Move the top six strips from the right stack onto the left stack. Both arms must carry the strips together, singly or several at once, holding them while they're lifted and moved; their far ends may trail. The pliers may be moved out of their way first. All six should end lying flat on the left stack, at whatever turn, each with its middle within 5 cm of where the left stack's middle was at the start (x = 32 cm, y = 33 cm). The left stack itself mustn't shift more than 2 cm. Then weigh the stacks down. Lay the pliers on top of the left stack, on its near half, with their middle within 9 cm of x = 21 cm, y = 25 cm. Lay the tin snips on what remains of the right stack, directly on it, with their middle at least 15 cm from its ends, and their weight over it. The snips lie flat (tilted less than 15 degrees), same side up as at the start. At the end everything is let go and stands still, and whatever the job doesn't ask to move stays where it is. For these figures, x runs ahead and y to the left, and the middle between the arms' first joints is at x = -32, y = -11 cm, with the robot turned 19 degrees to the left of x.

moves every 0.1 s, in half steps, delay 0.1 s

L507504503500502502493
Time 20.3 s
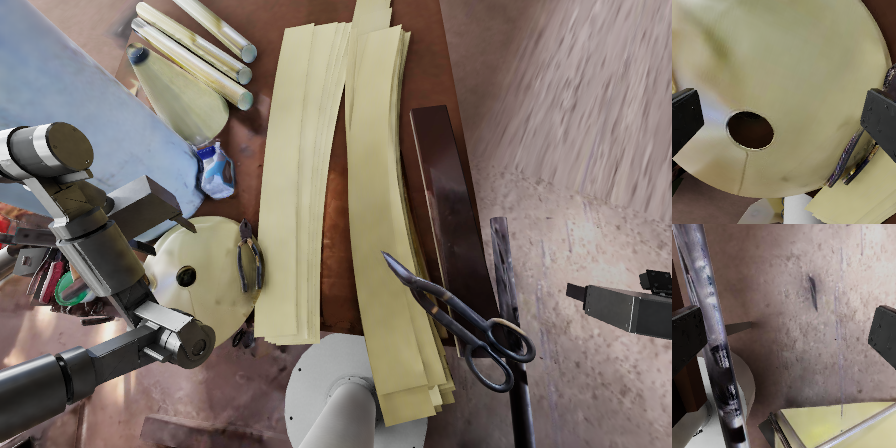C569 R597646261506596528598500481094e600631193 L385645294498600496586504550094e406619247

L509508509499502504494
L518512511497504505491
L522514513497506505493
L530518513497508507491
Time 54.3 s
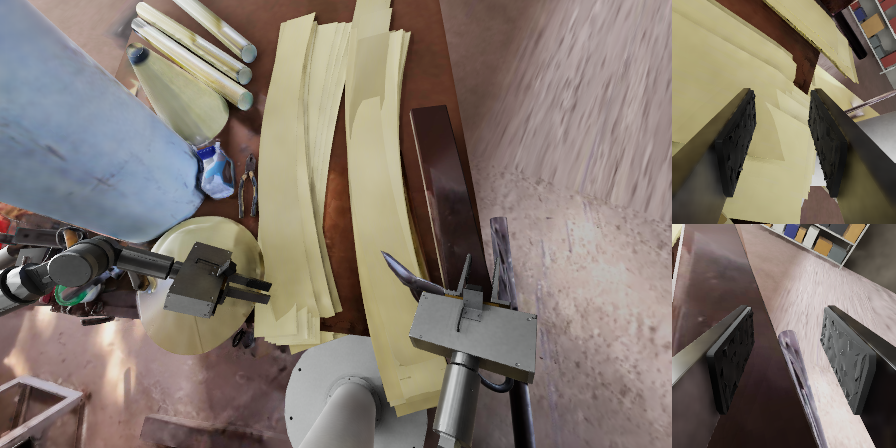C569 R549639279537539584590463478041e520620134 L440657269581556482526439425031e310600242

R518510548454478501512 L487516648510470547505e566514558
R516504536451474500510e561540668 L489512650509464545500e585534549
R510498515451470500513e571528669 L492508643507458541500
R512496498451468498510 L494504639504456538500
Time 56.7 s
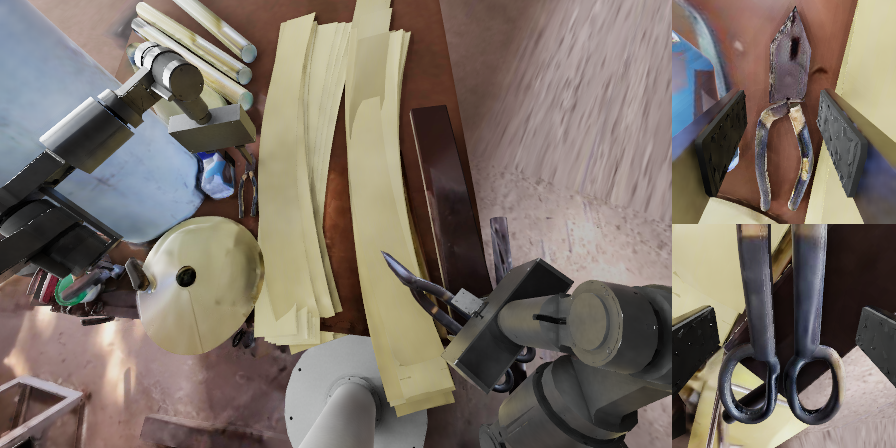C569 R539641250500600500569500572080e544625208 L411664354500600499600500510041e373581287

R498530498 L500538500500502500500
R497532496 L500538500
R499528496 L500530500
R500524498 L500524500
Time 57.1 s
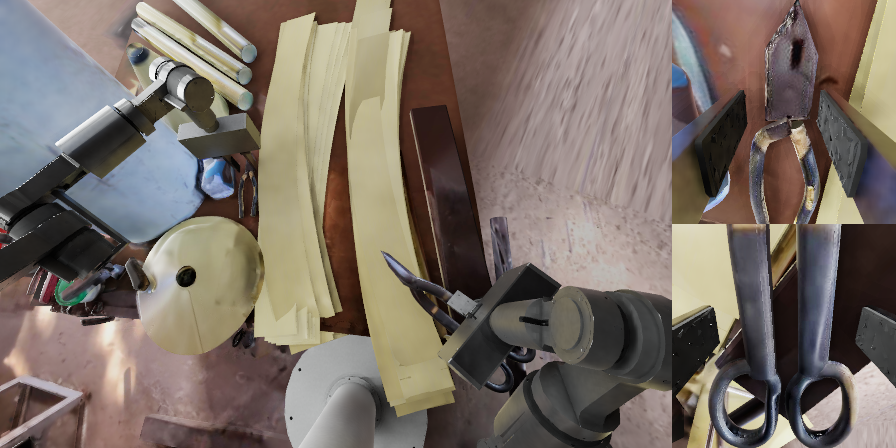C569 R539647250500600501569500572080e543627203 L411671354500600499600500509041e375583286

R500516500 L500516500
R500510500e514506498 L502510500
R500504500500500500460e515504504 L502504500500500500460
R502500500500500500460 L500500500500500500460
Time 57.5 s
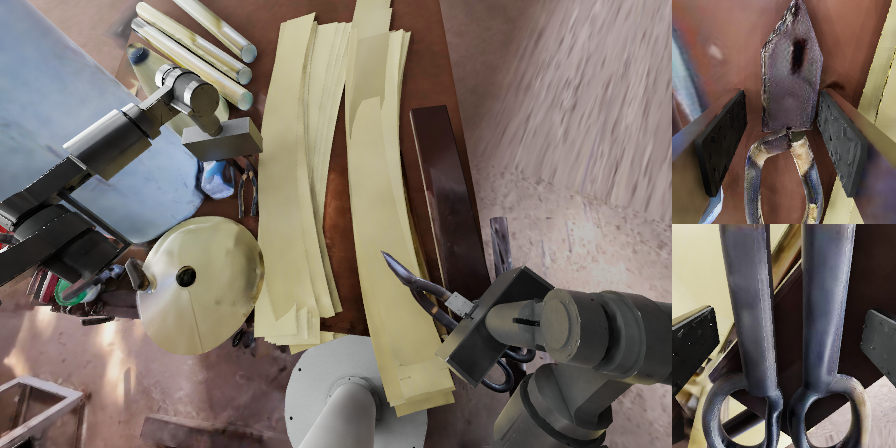C569 R539650250500600500570500572070e544629200 L411674354500600499600500509036e377583286

R500500500500500500460 L500500500500500500469
R500500500500500500460 L500502500500500500469
R500500500500500500460 L500500500500500500469
R500500500500500500460
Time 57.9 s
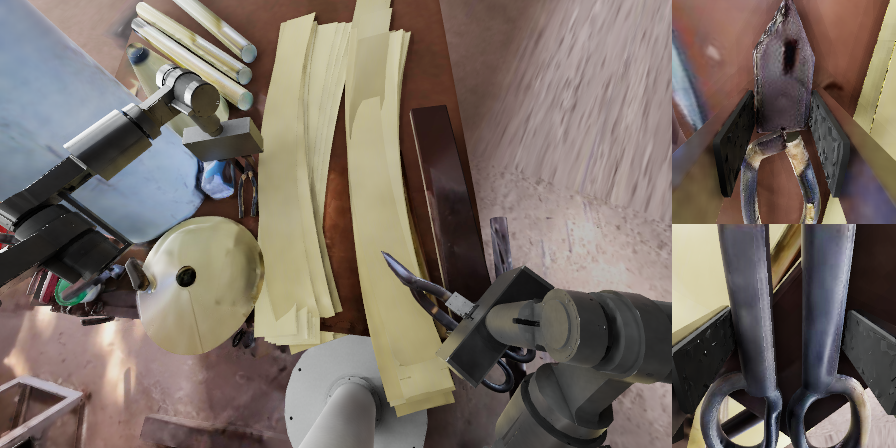C569 R539650250500600500569500572059e544629201 L412674354500600499600500509031e377583286

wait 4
R500494500 L500496500
R500488500 L500490500
R495478505500504500490 L502478500
R489472508500506500490 L504470499
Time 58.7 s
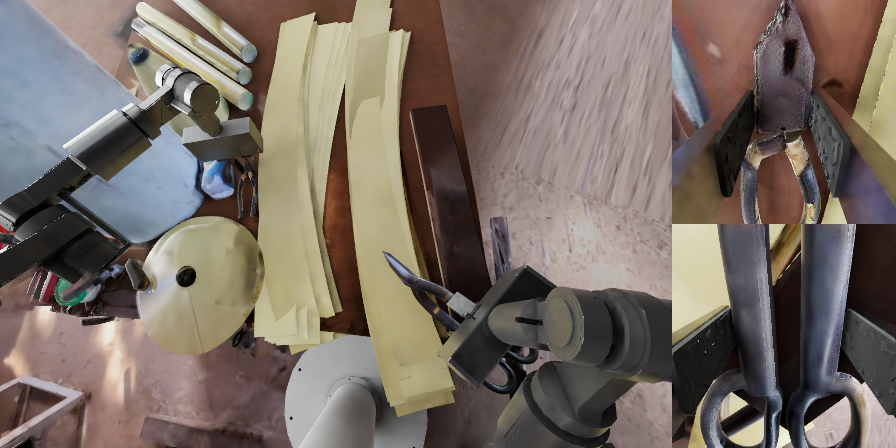C569 R539649249500600500570500572059e545629201 L412674354500600499600500509031e377583286

R469474523500516500490 L520468497
R453480536500528500490 L533472493
R433490549500536500490 L553480488
R420500557500544500490e438464516 L568486483
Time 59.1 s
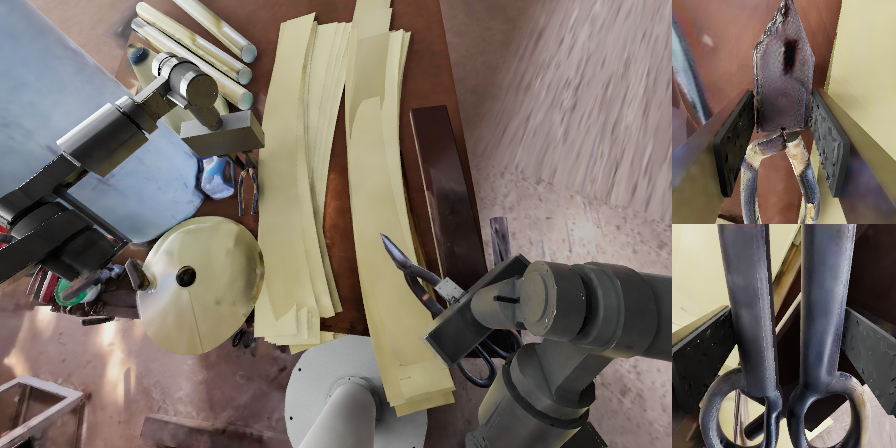C569 R532645255501600499581500559059e537623207 L416667353500600499600500509031e378582286

R414502558502546500490e446464517 L578490481
R416504560502544500490 L580492481
R427520552500538502490 L574496482502502500490e555504491
R442536544500530502490e505492519 L568500483e553504490
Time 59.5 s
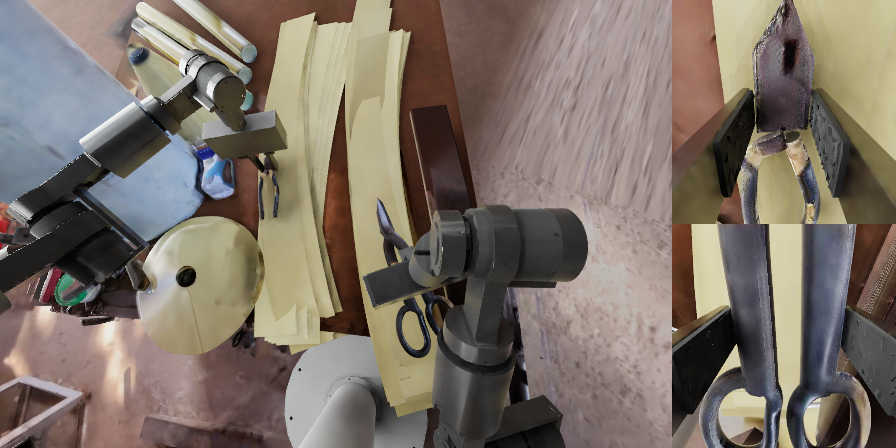C569 R515646267501600500596499528059e527617210 L432665349500600500600500509031e387582286

R464562526500518500490e518512499 L551510488
R482582515500508500490 L535516490
R493584505 L515518496
R498578498 L506520499
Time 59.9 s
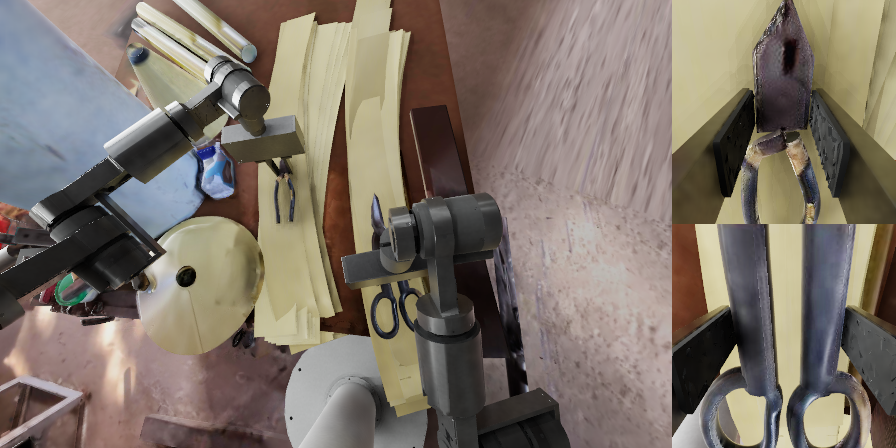C569 R508660272500600499599500516059e529618210 L441667347500600500600500508031e395582284

R500554498e540524496 L502514500
R500536498e546520507 L502508500
R504522501 L500504500
R502512502
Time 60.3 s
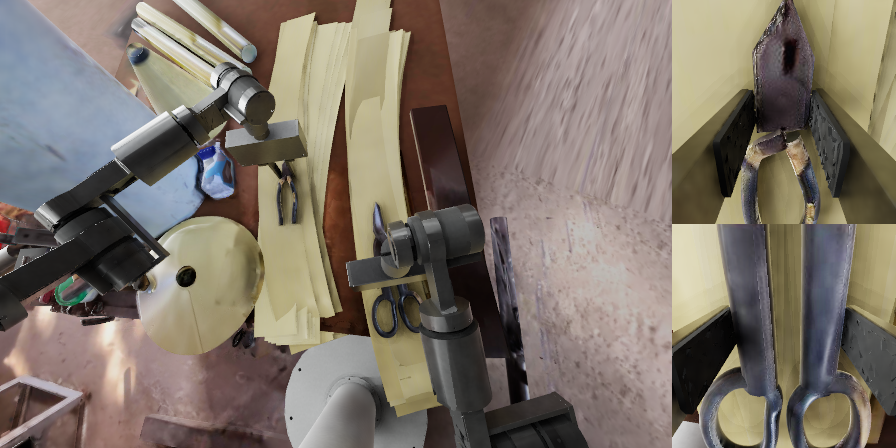C569 R508670272500600499599500515059e535622208 L442670346500600500600500509031e396583284

R500504500
Re515504508
Re515502508
hold
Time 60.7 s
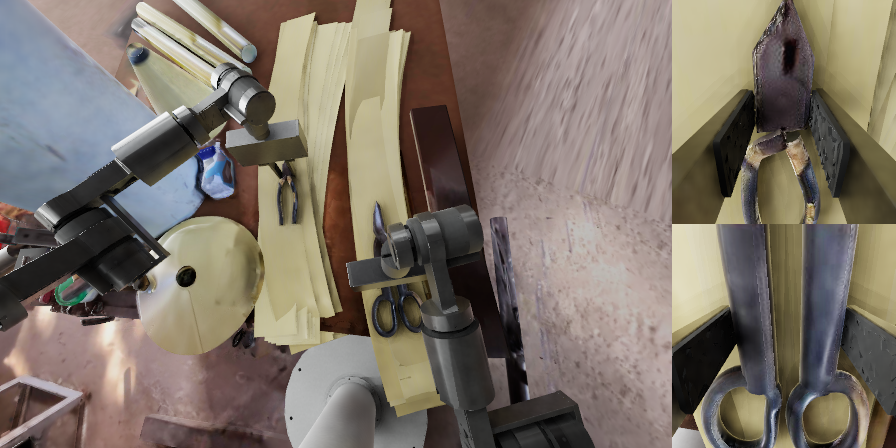C569 R508672272500600499599500515059e537623208 L442670346500600500600500509031e396583284

hold
hold
hold
R500500500500500500518 L500500500500502500518
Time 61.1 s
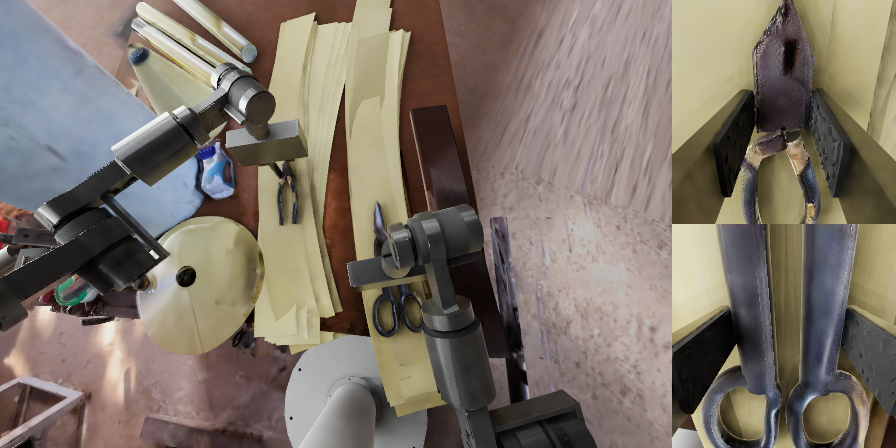C569 R509672272500600499599500515059e537623209 L442670346500600500600500509031e396583284

R498500500500500500518 L500500500500502500518
R500500500502500500512 L500500500500500500512
hold
hold
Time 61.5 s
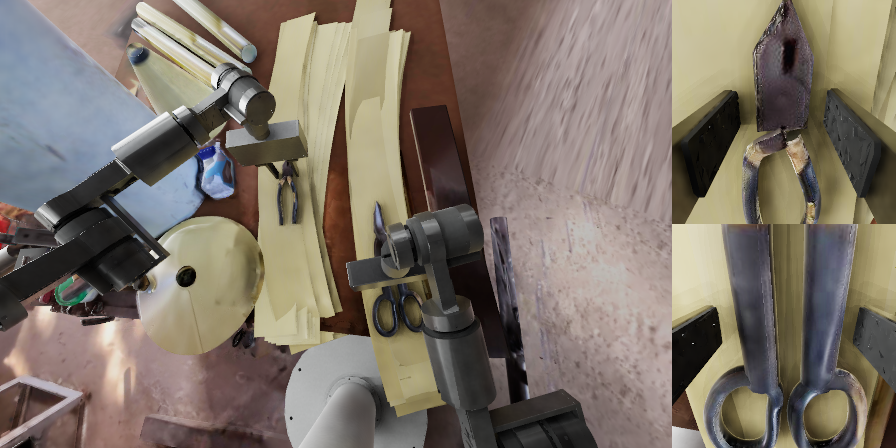C569 R508671273500600500599500516076e537623209 L442670346500600500600500508048e396583284

hold
R500494500 L502494500
R500488500 L500488500
R500472498 L500472498
R499456496e521492529 L499458496
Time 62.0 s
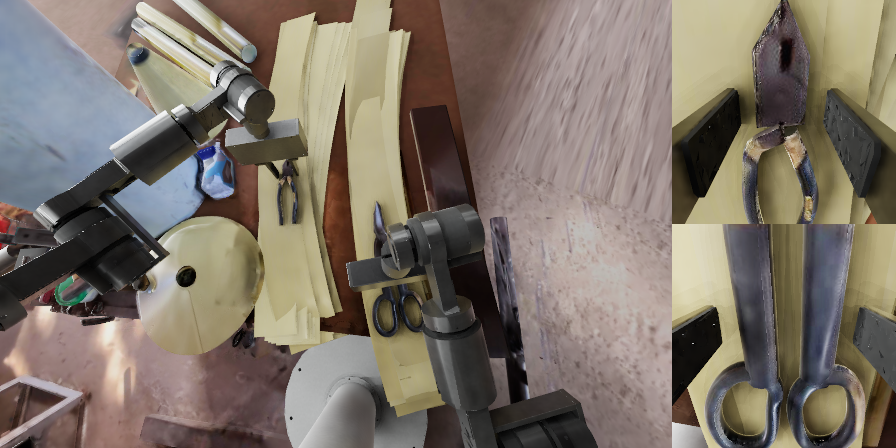C569 R508669272500600500599500516076e538623209 L442668346500600500600500508048e396582284

R499442492e524488537 L501444492
R505436491 L500436488
R503446491 L500446490
R503460491 L499460492
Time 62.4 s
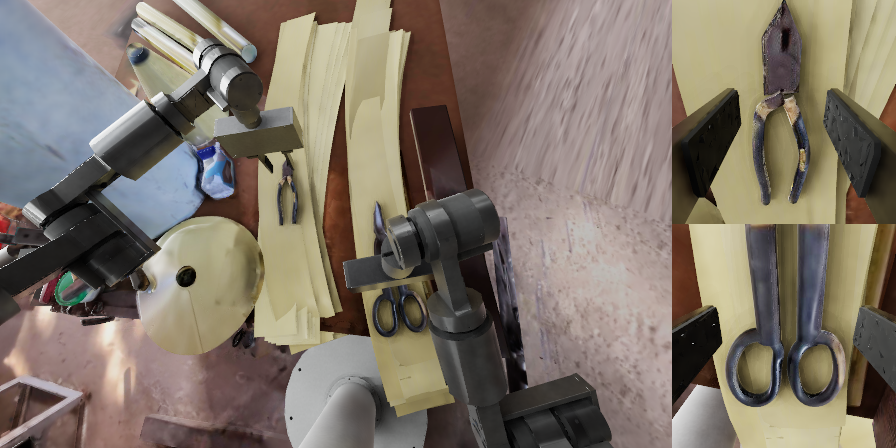C569 R508659271500600500599500515076e540621214 L442658345500600500600500508048e392582285

R501480494e511494517 L499478496
R500494498e512498512 L500494498
hold
hold
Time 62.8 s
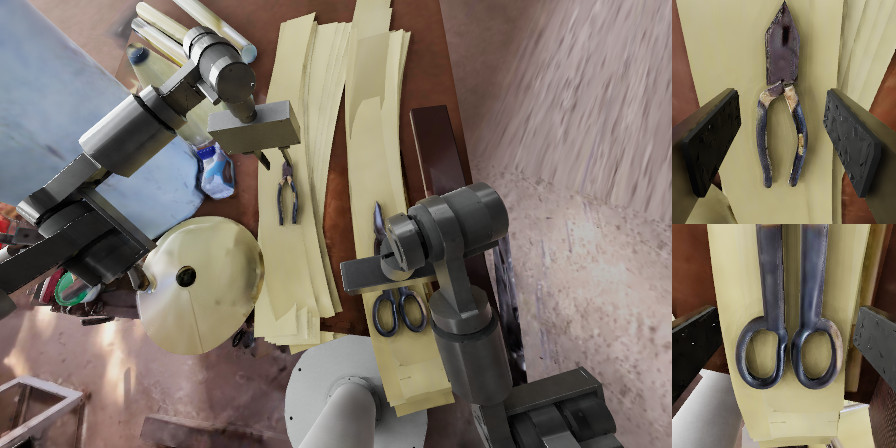C569 R508654269500600500599500516076e541619217 L442652344500600500600500507048e391581286

hold
hold
hold
hold
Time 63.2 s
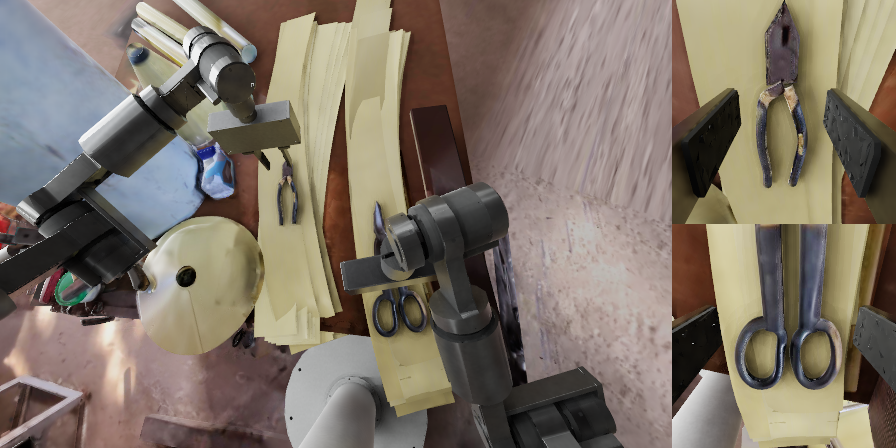C569 R508654269500600500599500516076e541619217 L442652344500600500600500508048e391581286

hold
hold
hold
hold
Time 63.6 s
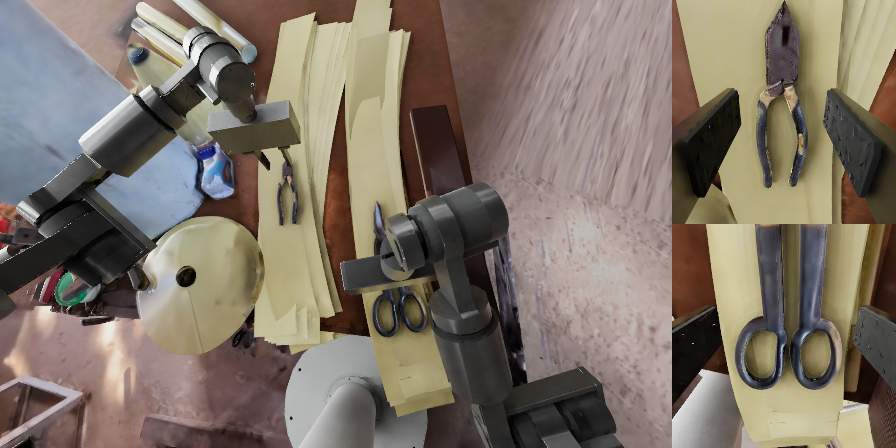C569 R508654269500600501599500516076e541619217 L442652344500600500600500508048e391581286

hold
hold
hold
hold
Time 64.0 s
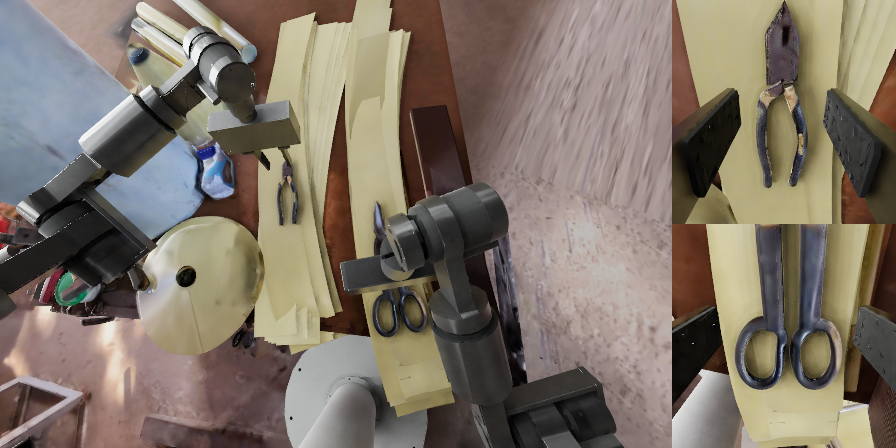C569 R508654269500600501599500516076e541619217 L442652344500600500600500508048e391581286

done
